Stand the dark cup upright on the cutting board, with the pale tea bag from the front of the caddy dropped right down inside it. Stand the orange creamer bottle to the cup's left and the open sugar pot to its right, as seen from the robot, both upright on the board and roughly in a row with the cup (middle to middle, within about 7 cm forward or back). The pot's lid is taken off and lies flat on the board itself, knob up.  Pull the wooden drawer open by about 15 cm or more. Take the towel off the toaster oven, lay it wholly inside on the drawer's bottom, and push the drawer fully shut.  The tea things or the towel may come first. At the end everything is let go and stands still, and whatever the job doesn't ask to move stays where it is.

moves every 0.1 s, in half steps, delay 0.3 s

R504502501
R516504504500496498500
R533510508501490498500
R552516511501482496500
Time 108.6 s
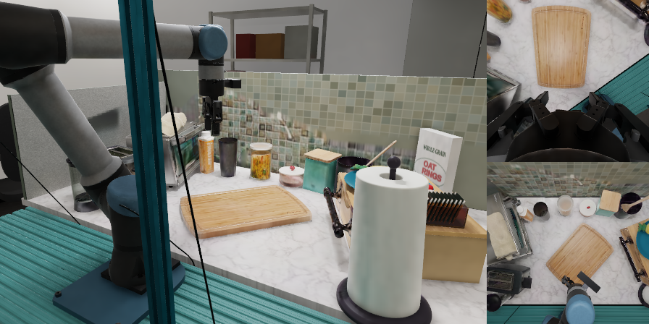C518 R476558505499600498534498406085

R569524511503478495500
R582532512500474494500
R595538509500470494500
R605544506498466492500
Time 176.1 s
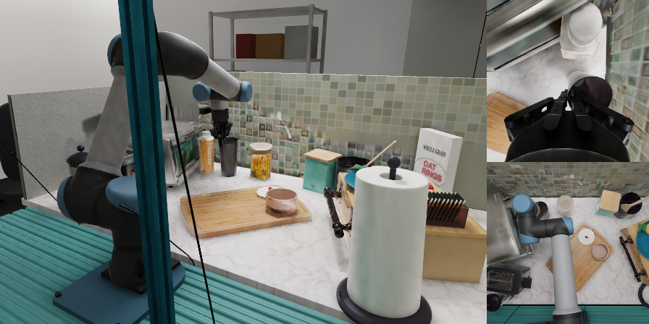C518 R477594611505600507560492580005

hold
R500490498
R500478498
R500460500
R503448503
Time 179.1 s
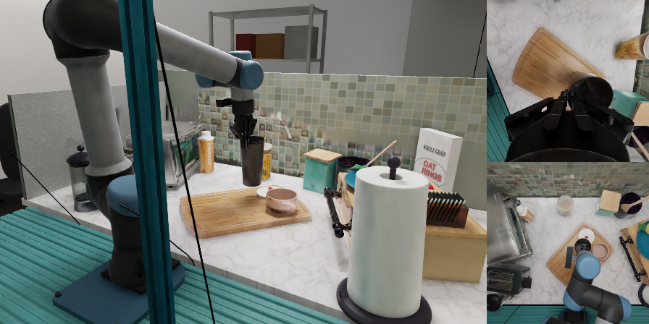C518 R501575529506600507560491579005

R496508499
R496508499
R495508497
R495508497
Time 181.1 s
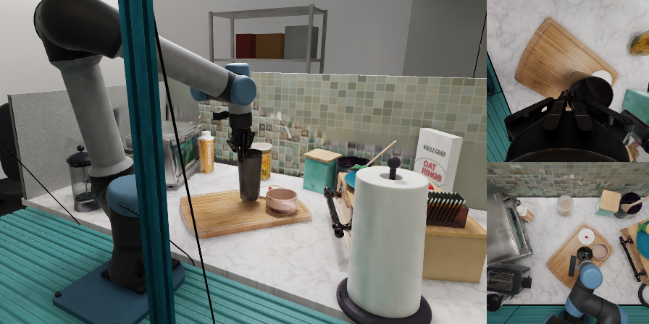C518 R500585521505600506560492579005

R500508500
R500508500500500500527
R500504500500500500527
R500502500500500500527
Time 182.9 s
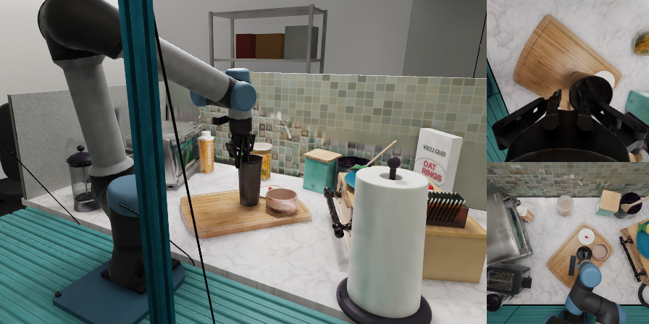C518 R499585521505600506560492580032

R495468520501494506522
R500496500500500498510
R500496500
R500496502
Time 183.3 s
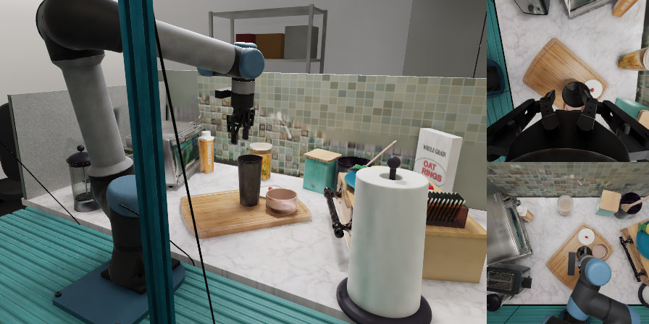C518 R497569528495599509554495584063

R500496502
R500496502
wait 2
R502496508
R503490528503496503500
R505484561504492507500
R505478594505488511500
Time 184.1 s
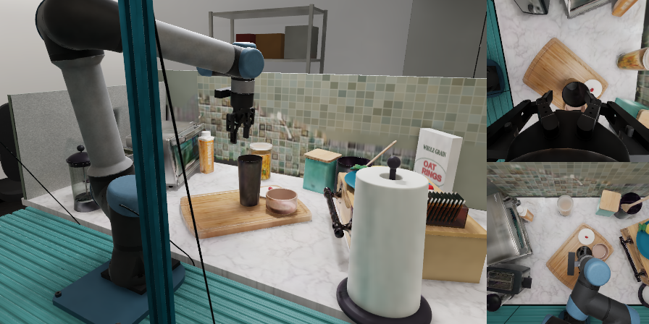C518 R497568528495600509554495584068

R505478625506486515500
R499480649509484518500
R488486670509482520500
R475492684507480521500
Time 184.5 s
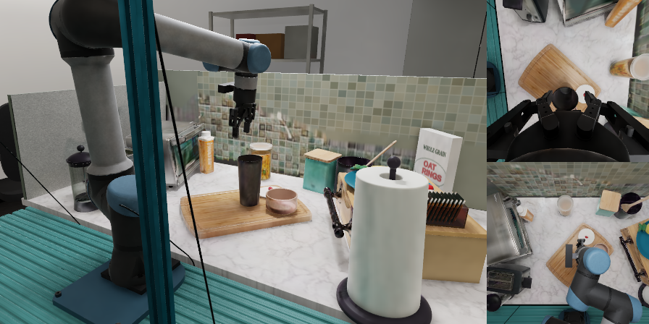C518 R498565540490599511550495586068

R460504692506480523500
R446516693506480523500
R431528691506480525500
R418536680504480524500
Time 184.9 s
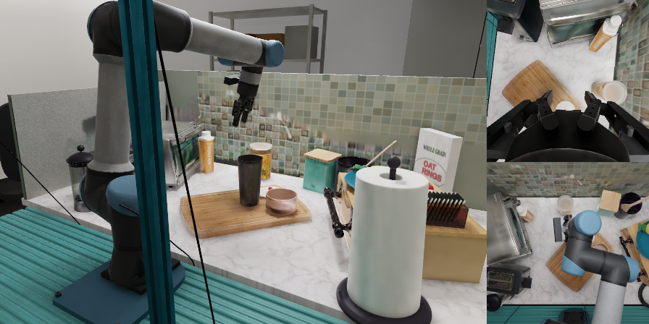C518 R496562571477596515540496591068

R408544664502482522500
R405548644501484520500
R410548622501486518500
R419544595500490516500
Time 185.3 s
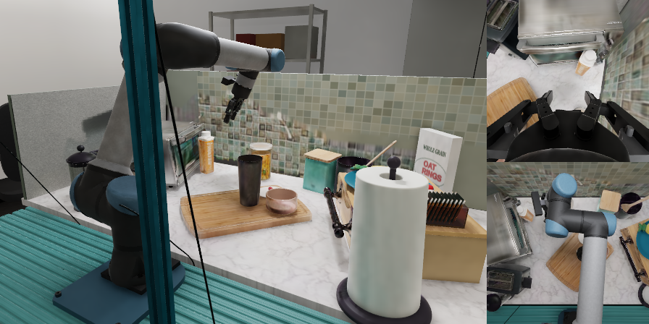C518 R483566606461591514529498596068

R435538568499492513500
R459526541500496508500
R482514519
R495508505
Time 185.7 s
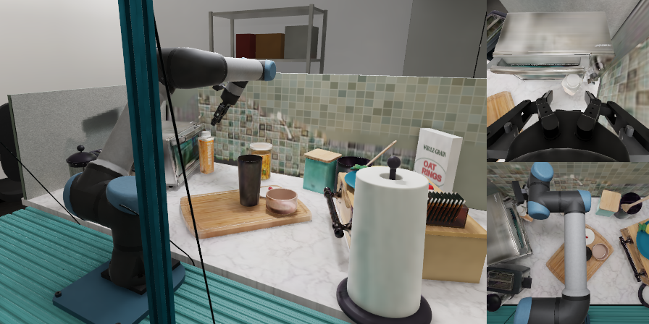C518 R467573627450586511521500598068

R500506500
R500506502
R500506500
R500506500
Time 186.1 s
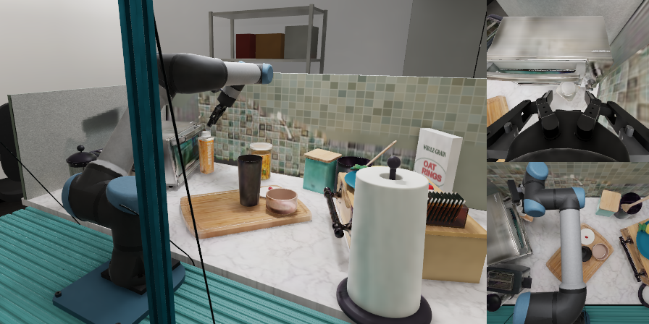C518 R463575631448585511520500598068

R500504500
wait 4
R496512499
R489524499
R487528497
R485522500
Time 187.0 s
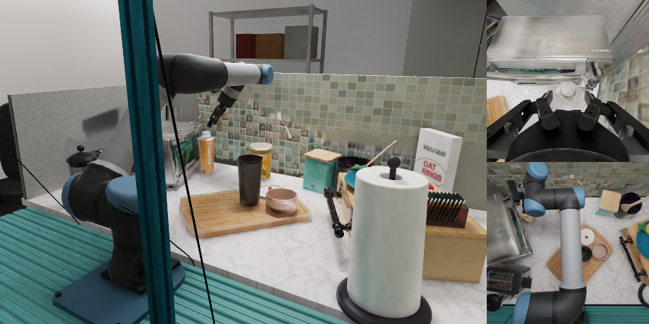C518 R463576631448585510520500598068

R484520500
R480522503
R480526501
R486516502
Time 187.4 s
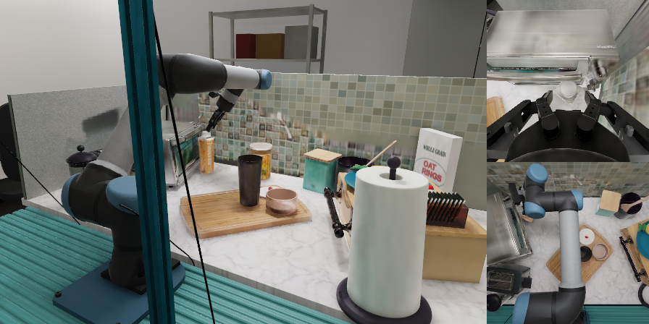C518 R462581631448585510520500598068

R489512499
R494506500
R494506500500500500460
R496502499500500500460
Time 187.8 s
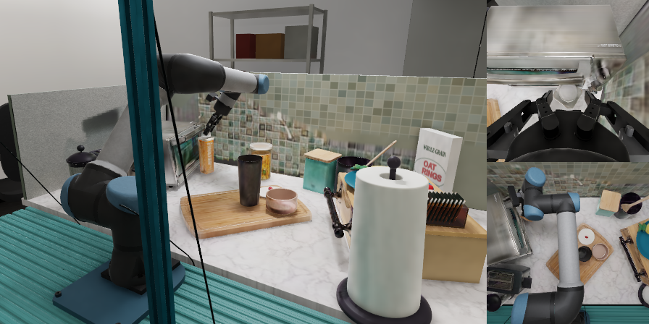C518 R459585631448585510520500598068

R498502499500500500460
R498500499500500500460
R498500499500500500460
R498500499500500500460
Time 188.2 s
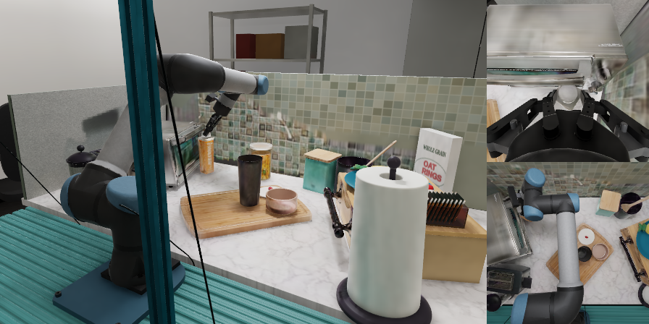C518 R458585632448585511519500598045

R500500498500500500460
hold
hold
hold
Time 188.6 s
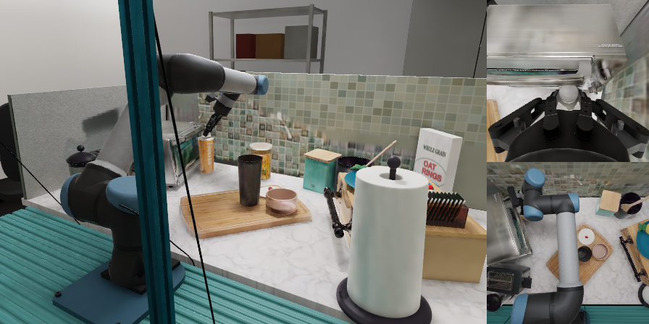C518 R458585631448585511520500598040

hold
R503498497
R507496496
R517494494
R527494493
R535494493
R536494495
R563466490
R589440485
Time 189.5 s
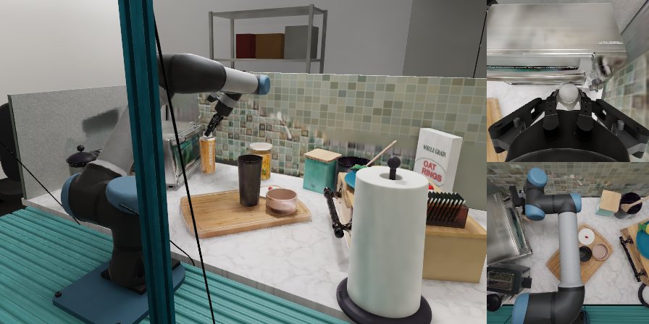C518 R461585630447584510519500598040

R572448490
R532478498
R505498503
R504498501
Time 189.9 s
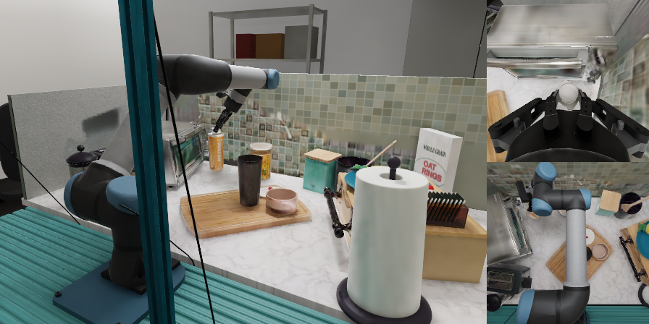C518 R472579628447584510519500598040

R504496501
R504496501
R502496501
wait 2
R507496494
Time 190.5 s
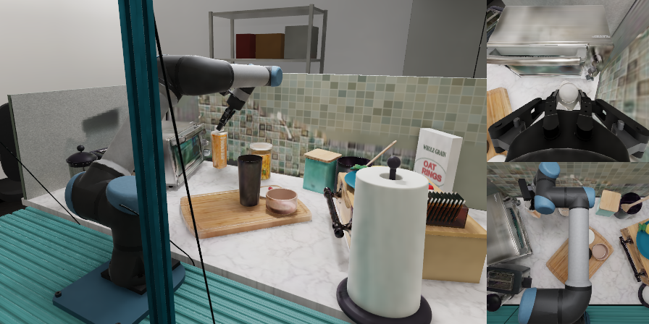C518 R474578628448585510519500598040

R518490473
R533480442500500498490
R545472408
R552466379
R551466353
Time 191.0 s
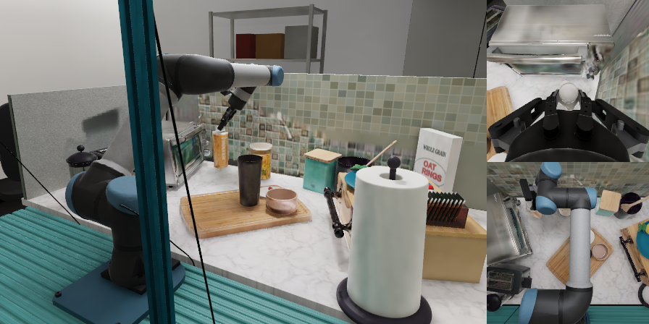C518 R476577625448585510519500598040

R542470334
R530476321
R516484312
R499494312
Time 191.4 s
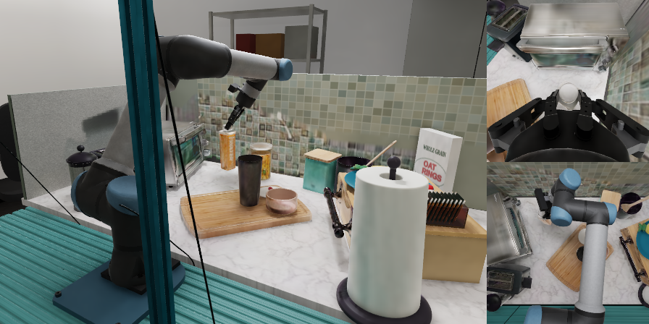C518 R485572603448585510519500598040

R485504320
R472512336
R467518354
R463520381
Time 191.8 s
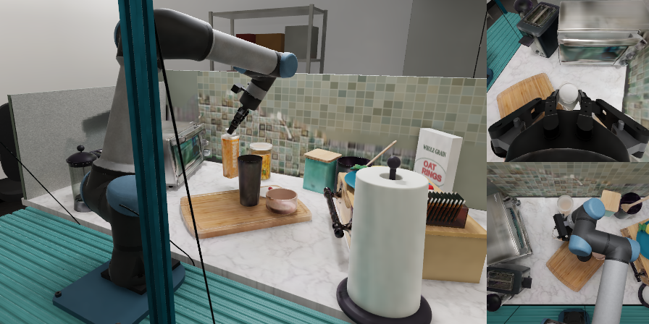C518 R488570569448585510519500598040

R469518411
R478512446
R487506474
R494504491
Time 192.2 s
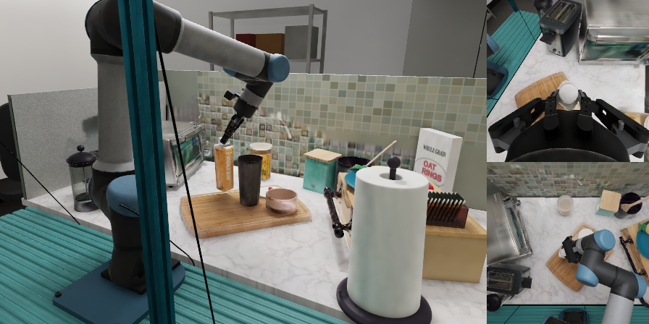C518 R483573544448585510519500598040

R495502497
R495502497
R495502497
R495502497
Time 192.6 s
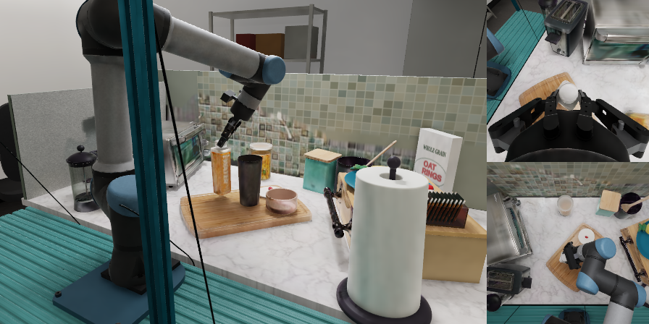C518 R481574539449585510519500598040

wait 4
R500512500
R500524500
R500534500
R500528500
R500520500
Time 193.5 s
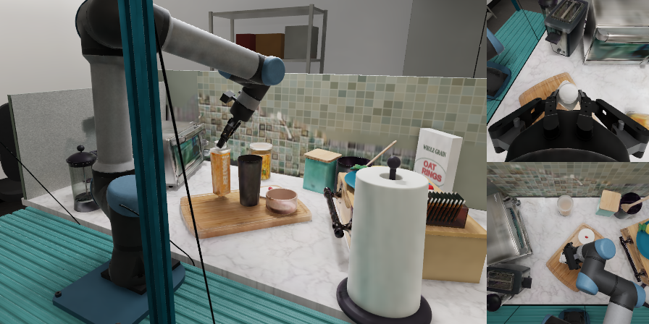C518 R481575539449585510519500598040

R500510500499500502522
R500506500499500502522
R500504500499500502522
R502502501500500500514
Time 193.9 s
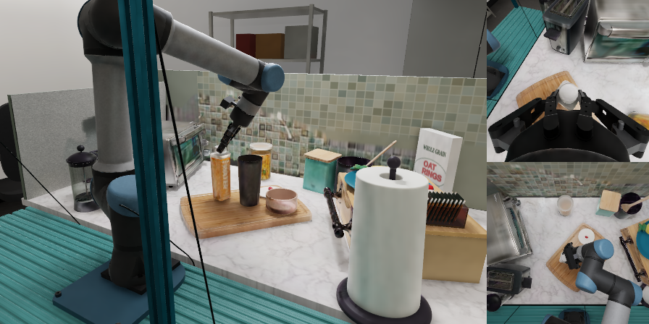C518 R481579539449585511519500598040

hold
hold
hold
hold
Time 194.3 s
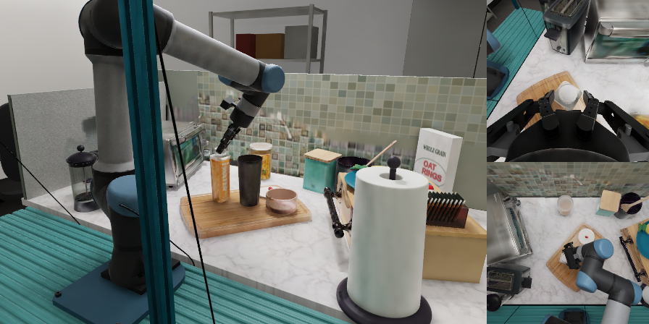C518 R480580539448585510519500598062

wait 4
R500464500
R500430500
R523400484498500486519
R545396466495500472519
R571402447492500463517
R579414438492500463505
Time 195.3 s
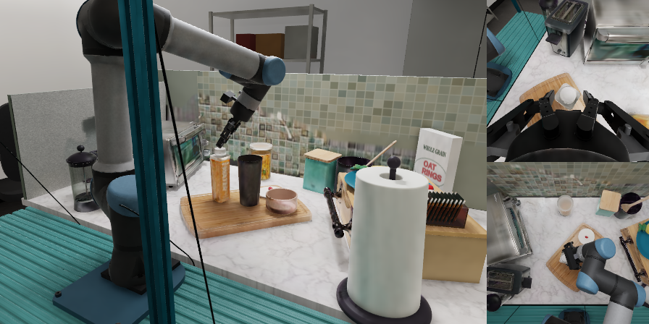C518 R481572539448585510519501598062

R555450457496500476500
R522476482499500490500
R500496500
hold
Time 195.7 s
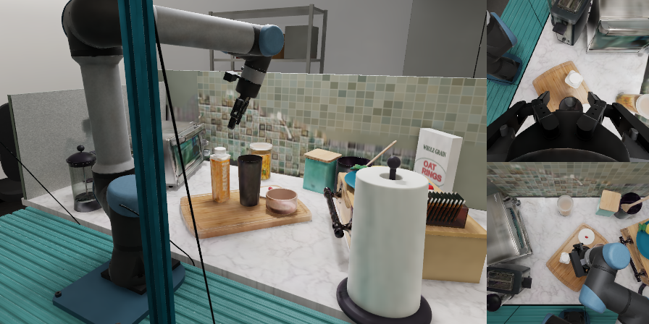C518 R493556530467594506519501598080

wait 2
R508500498501500498500
R528506497502500493500
R560518493505500488500
R591530485506500482500
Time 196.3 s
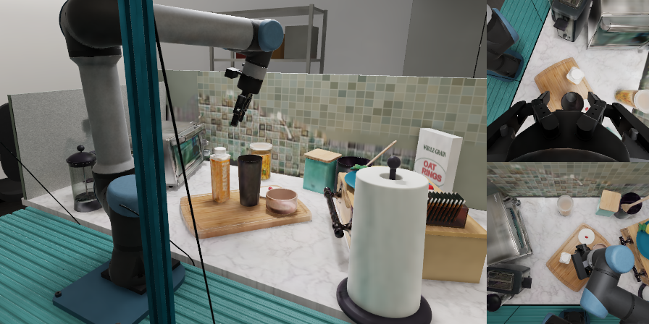C518 R494555529469595506519500598080

R620540475507500478500
R641546464506500474500
R658550449507500469500
R671552433504500466500
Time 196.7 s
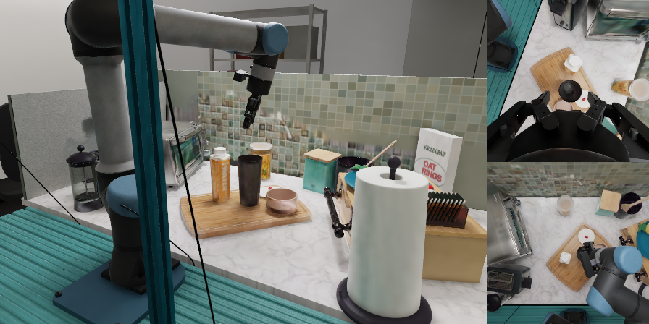C518 R507557527478597510519495598080

R677552415501502463500
R678550397498502461500
R671546380496504460500
R664540365492504461500
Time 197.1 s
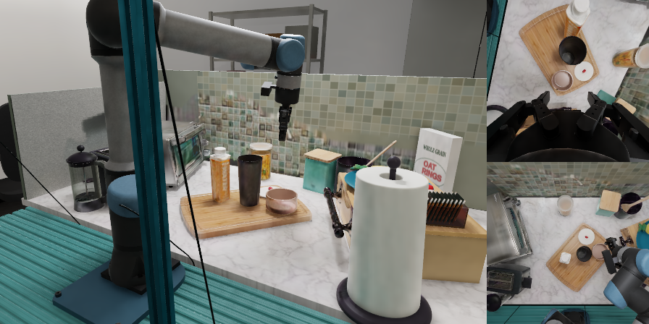C518 R537564518499599513517487598080

R648536355486506462500
R632530346484506463500
R611526344483506465500
R591522349482506470500
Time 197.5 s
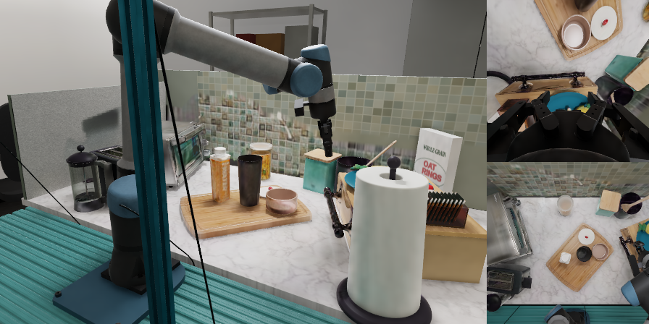C518 R569570496526596510516486598080

R571518360481508476500
R553514375482508480500
R537512395486506485500
R523514422489504488500
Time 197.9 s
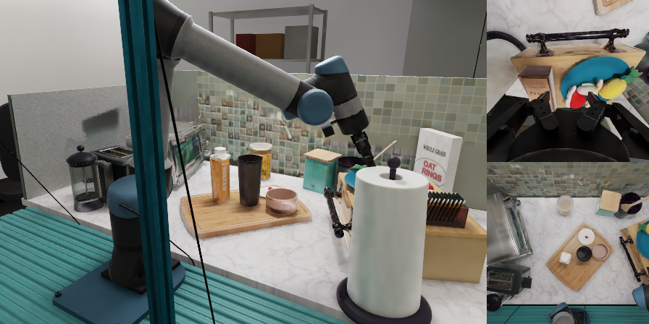C518 R590573468547588498517493598080

R511514454493502496500
R501514479
R497512495
R498510499
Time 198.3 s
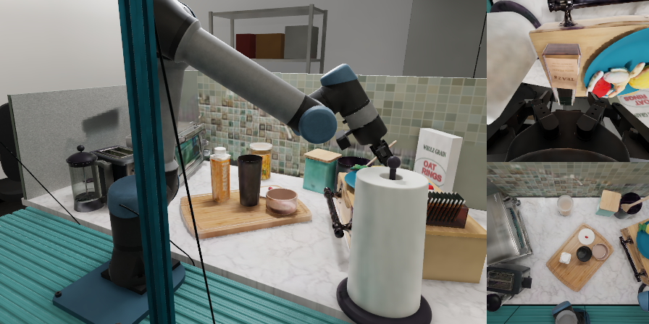C518 R598573450556582489520499598080

R498510500
R498510500
R498506500
R498504500
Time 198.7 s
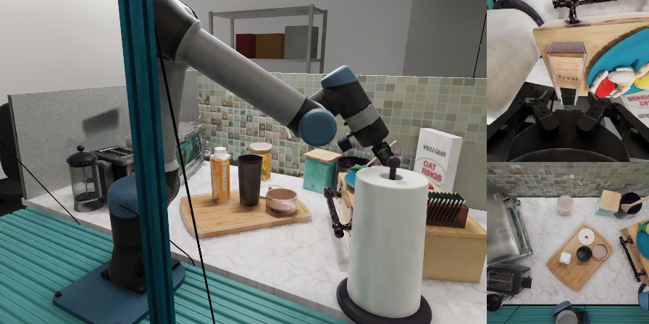C518 R598574448556582488521500598080

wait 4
R498512500
R498524499
R498534499
R500534498
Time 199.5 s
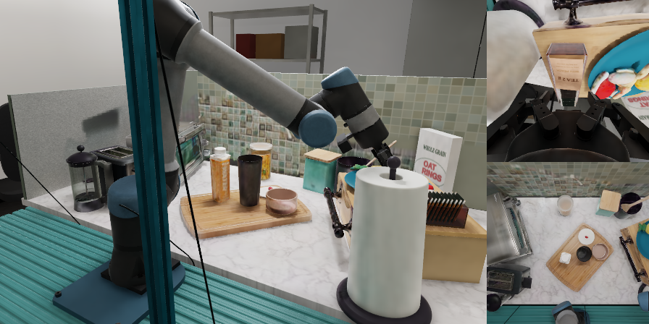C518 R598575448556582488521500598080

R500532498
R500522498
R500512500
R500504500
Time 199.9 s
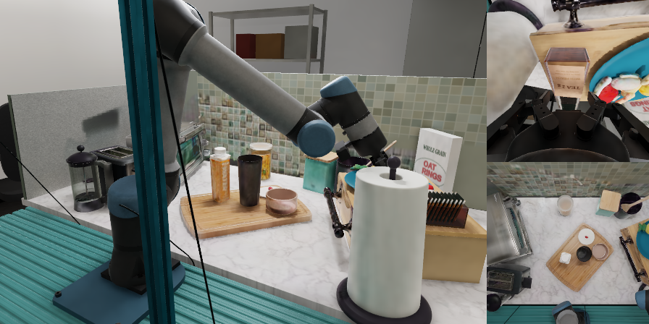C518 R597580448556582488521500598080

hold
R500500500500500498478
R502500500500500498478
R502500500500500500480
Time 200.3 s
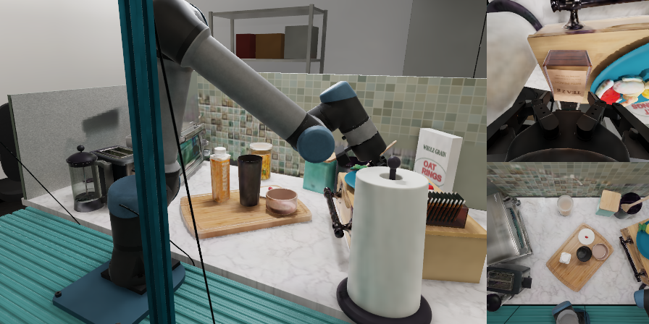C518 R597583448556582488521500598080

R500500500500500500495
hold
hold
hold
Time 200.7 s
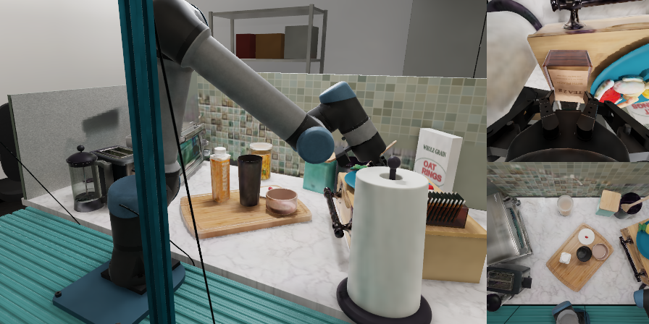C518 R597583447556582488521500598061

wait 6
R500488500
R500476500
R502458500
R504446501
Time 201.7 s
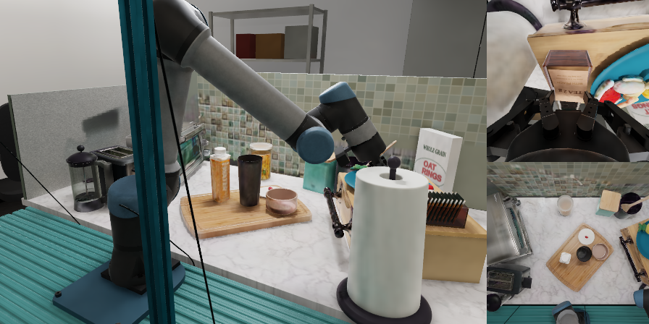C518 R597583447556582488521500598061

R504410501
R504378501
R504402499
R504450499
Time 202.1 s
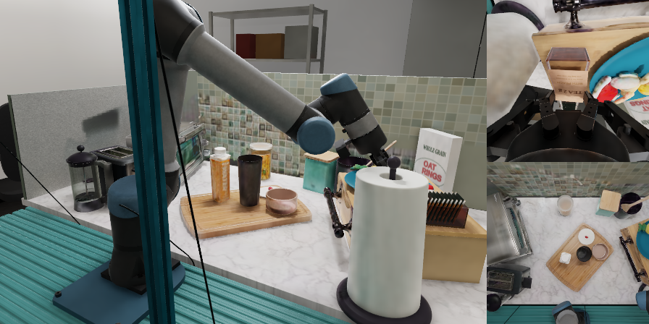C518 R597577448555583488521501598061

R502488500
R502488500
R502488500
R502492500
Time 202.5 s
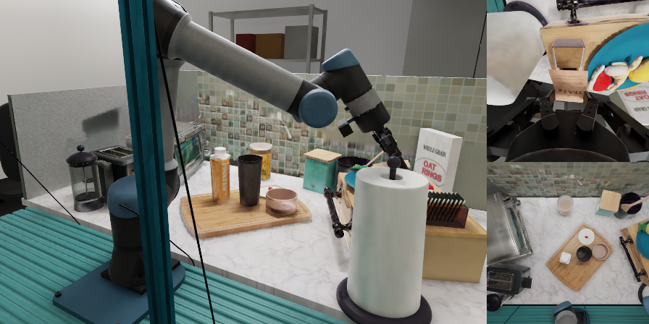C518 R597565448555582488521501598061

R502494500
R502496500
hold
hold
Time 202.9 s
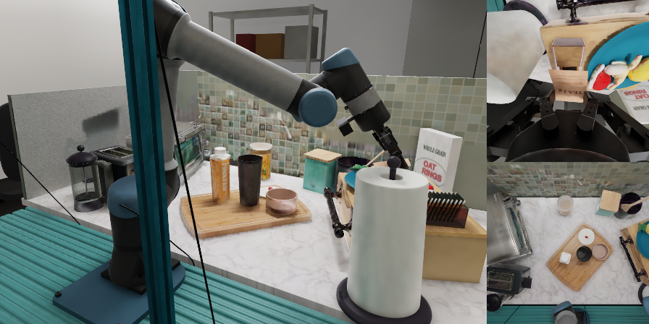C518 R597564447556582488521500598060

hold
R496502509505500503500
R481516538514502507500
R456534577529504515500
R425552618544506526500
R393562647555510537500
R362566670562516548500
R334560681564522558500
